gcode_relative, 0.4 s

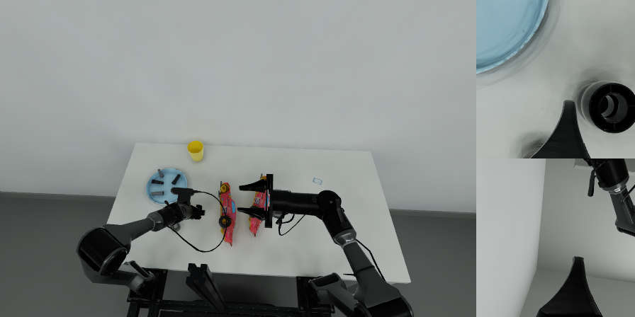R 169 -34 395, 4 100 -7, -99 3 -15, 54. L 271 182 59, 44 -3 -90, -4 -100 1, 63. Camera -134 -39 1023, 57 3 -82, 5 -100 -1

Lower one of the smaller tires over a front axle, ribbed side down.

T1 G91 G1 X0.0 Y0.0 Z0.0 A0.0 B0.0 C0.0 S54.8
T2 G91 G1 X1.9 Y-0.7 Z-9.7 A0.0 B0.0 C0.0 S62.6
